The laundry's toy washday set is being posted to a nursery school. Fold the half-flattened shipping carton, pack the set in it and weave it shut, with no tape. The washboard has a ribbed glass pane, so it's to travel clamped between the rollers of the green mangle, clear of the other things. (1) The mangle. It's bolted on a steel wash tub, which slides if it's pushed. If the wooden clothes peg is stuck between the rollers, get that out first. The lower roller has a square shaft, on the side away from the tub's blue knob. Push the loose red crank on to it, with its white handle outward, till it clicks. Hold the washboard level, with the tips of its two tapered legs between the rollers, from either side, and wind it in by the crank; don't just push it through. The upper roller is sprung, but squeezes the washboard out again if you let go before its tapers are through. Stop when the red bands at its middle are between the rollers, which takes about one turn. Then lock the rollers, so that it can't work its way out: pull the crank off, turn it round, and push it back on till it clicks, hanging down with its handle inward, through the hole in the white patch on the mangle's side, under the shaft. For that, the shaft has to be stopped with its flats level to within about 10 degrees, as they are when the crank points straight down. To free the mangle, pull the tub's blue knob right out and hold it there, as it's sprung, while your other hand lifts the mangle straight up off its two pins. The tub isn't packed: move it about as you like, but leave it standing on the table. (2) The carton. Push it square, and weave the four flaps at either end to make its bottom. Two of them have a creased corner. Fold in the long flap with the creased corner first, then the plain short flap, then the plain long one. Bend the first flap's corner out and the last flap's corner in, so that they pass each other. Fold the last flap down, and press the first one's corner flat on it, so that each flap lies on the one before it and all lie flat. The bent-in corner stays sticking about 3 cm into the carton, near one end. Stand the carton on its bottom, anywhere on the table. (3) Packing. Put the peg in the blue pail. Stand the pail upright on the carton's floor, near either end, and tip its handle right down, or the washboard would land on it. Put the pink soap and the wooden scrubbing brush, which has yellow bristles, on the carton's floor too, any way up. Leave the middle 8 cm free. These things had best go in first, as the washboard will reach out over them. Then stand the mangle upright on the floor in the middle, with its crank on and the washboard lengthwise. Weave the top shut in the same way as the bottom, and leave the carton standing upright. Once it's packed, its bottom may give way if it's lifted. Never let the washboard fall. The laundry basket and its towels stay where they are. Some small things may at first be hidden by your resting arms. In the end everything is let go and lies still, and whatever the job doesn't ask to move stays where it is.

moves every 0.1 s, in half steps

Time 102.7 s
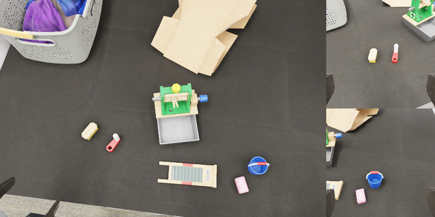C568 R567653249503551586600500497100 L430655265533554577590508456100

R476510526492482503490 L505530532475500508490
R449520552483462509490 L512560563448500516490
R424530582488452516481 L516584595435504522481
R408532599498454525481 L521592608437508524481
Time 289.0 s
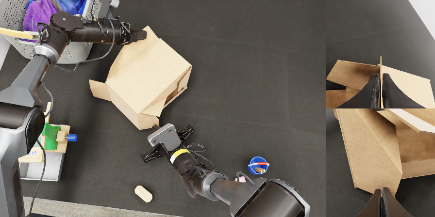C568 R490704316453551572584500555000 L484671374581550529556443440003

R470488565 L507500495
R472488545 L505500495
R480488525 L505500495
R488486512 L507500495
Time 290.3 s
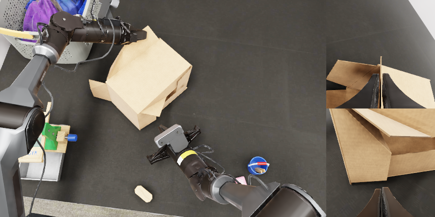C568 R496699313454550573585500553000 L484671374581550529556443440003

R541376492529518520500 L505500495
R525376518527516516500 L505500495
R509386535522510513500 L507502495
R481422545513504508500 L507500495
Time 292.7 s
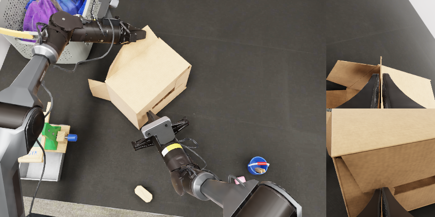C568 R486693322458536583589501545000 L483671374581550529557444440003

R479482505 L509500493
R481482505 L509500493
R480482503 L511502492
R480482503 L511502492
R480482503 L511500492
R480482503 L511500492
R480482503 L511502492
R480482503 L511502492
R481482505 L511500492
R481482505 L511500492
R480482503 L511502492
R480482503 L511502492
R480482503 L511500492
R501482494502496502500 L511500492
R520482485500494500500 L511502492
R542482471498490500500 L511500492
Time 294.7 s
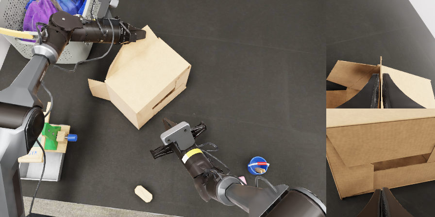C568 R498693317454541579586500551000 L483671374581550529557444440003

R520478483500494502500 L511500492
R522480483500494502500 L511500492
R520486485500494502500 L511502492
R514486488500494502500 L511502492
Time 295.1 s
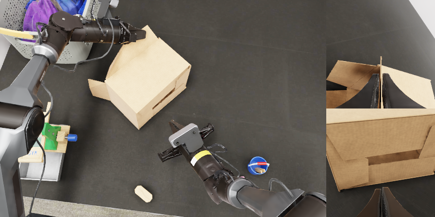C568 R503692314452542577585500552000 L483671374581550529557444440003

R510486488 L511502492
R508486489 L511500492
R508486489502496502500 L511502492
R509486491 L511502492
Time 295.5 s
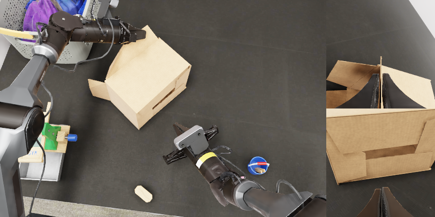C568 R506692313452544576584500553000 L483671374581550529557444440003

R505484493503496504500 L511500492
R499484496 L509500493
R494482499 L511500492
R492484499 L511502492
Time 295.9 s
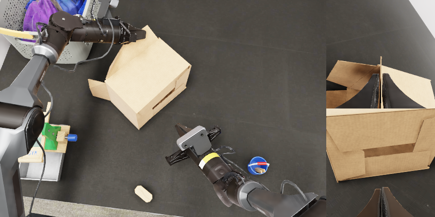C568 R507692312451544576584500554000 L483671374581550529557444440003

R492484499 L511500492
R494484499 L511502492
R494486499 L511502492
R494486499 L509502493
R492486499 L511500492
R492486499 L511500492
R494486499 L509502493
R494486499 L509502493
R492486499 L511500492
R492486499 L511500492
R494486499 L509502493
R494486499 L511502492
R492486499 L511502492
R492486499 L509502493
R492486499 L509502493
R494486499 L511502492
R492486499 L511502492
R494486499 L509502493
R494486499 L509500493
R494488499 L511500492
R494490499 L509502493
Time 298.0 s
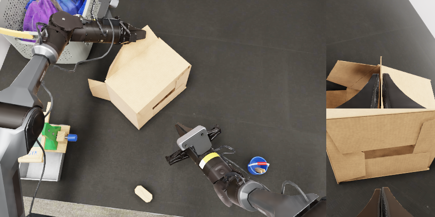C568 R507691312451543576584501554000 L483671374581550529557444440003

R494490499 L509502493
R516462475 L509500493
R539436452502502502500 L509502493
R578436440493508493500 L511502492
R604450440483514482500 L511500492
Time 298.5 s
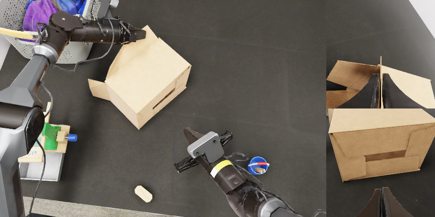C568 R514681305452544576585500553000 L483671374581550529557444440003

R623464443475518480500 L511500492
R626472440472520478500 L509500493
R628472440471522482500 L529482475507502509498
R626472436471522482500 L546464459519504519498
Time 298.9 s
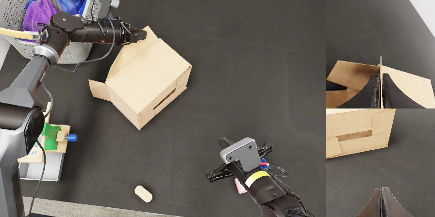C568 R536674296468559574591497542000 L484671373580552530558446439003

R626470436468528489500 L562450442529504528498
R622466439468530491500 L568438439535506531498
R620462441463534494500 L566434439539504528498
R620460439459536496500 L562428444542502526498
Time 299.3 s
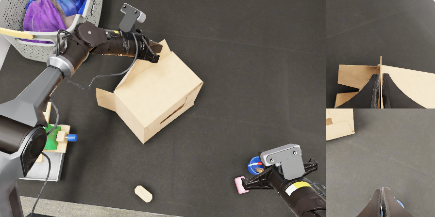C568 R559669287486574566597498523000 L496669360570564532562468428003

R620458437466544501500 L559426449546500525498
R618458436474548504500 L559426449546498523498
R572472457486532502500 L560436444544498522498
R529484479494514503500 L562444440541498518498
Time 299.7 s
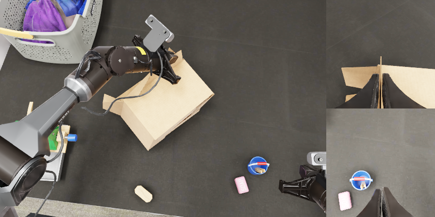C568 R576663278501582557600500499000 L505664350559567545563497422003

R501492496 L563452434541500516498
R498492502 L564460431539500514498
R496490503 L564468428537502515498
R496490503 L562474426534502513498
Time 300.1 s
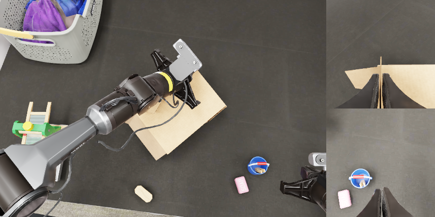C568 R577663277501583556600500498000 L515662338550564558559524423003

R496492503 L559488424532502513498
R495492505 L557508421528502514498
R495492505 L554528419527500516498
R495492505 L550546416523498517498
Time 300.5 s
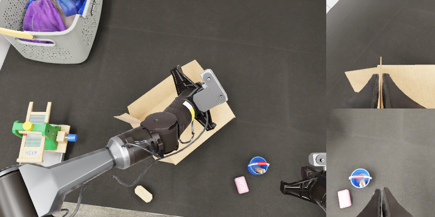C568 R577663277501583556600500498000 L524659327545554571552548430003

R495492505 L548568414523498517498
R495492505 L544588414521500519498
R496492503 L538606417517498520498
R496494503 L533622422515496522498
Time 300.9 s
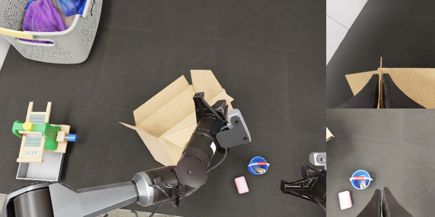C568 R576663278501582557600500498000 L534659315543539582543571444003

L514626447500494514498
L495630470485492508498
L480624491474488500498
L476620500467486497498
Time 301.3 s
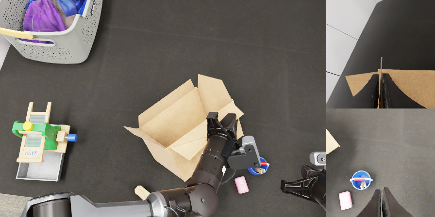C568 R576662278501582557600500498000 L538661309544531584537579452003

L474618502467486497498
L474618502465486497498
L472618504465486497498
L472618504465486497498
L472618504465486497498
L472618504465486497498
L472618504465486497498
L472618504465486497498
L472618504465486497498
L472618504465486497498
L478594503465486499498
L482568503467488499498
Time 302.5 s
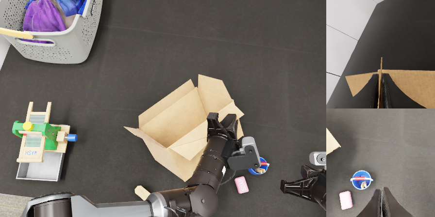C568 R576662278501582557600500498000 L538661309544531584537579452003

L486546502467490499498
L488528502470492503498
L490510502476494504498
L492490501480494503498
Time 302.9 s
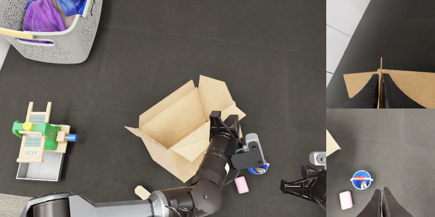C568 R576662278501582557600500498000 L539661308543538582536576446003

L489482506484494500498
L485472510485494496498
L474472526489494494498
L462472540491494491498
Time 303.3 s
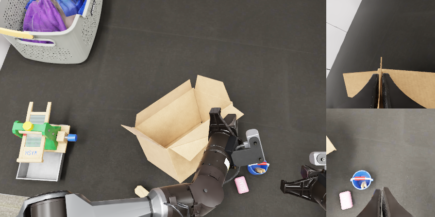C568 R576662278501582557600500498000 L537661309540543581534575443003

L455474549493494491498
L453476552495496491498
L454478554495496491498
L454478554497498490498
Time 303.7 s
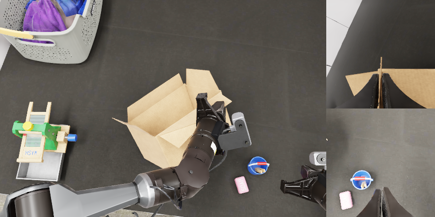C568 R576662278501582557600500498000 L531659317540544581534574443003

L453480552497498490498
L455482549497498492498
L465480538497496492498
L469480533497496492498
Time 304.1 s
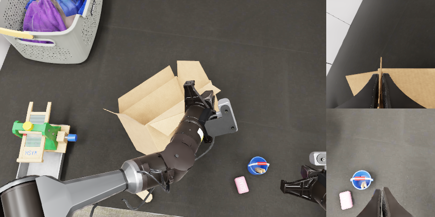C568 R576662278501582557600500498000 L525659323540544580535574442003

L472482529497498492498
L472482529497498492498
L474482526499496492498
L479482521499496492498
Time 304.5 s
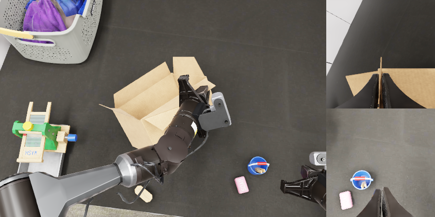C568 R576662278501582557600500498000 L522660327540544580535574442003

L484486517499496492498
L486492514497496492498
L488496512497496492498
L488502512497496492498
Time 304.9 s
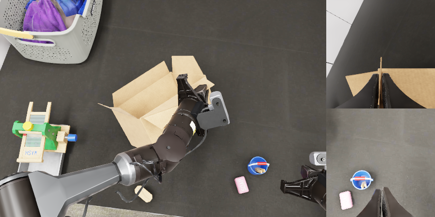C568 R576662278501582557600500498000 L522660327541543580535574442003

L487502510497496492498
L487500510497496494498
L487500510495496495498
L487500510495496495498
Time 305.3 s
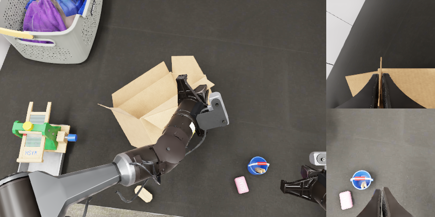C568 R576662278501582557600500498000 L522660327541542581535574443003

L487500510495496495498
L487500510495496495498
L487500510495494495498
L487500510493494495498
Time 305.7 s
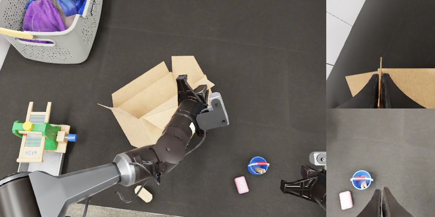C568 R576662278501582557600500498000 L522660327542542581535574443003

L487500510493494495498
L487498510495494495498
L487498510495494495498
L487498510495494495498
L487500510493494495498
L487500510493494495498
L485500510495494495498
L487498510495494495498
L487500510493494495498
L487500510495494495498
L487500510495494495498
L487500510493494495498
L487498510493494495498
L487500510495494495498
L487498510495494495498
L487498510495494495498
L487500510495494495498
L487500510493494495498
L485500510493494495498
L487500510495494495498
L498500498495496495498
L506504487497496496498
L514506476
L519508469499496496498
L523510464497496492498
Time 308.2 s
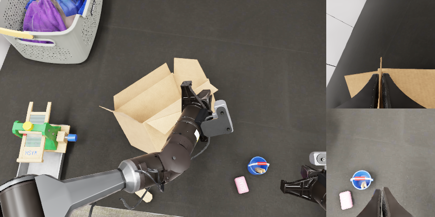C568 R576662278501582557600500498000 L524661323541541582534577445003

L523512464494494489498
L523514464492492487498
L523514466490492487498
L521516466490492485498
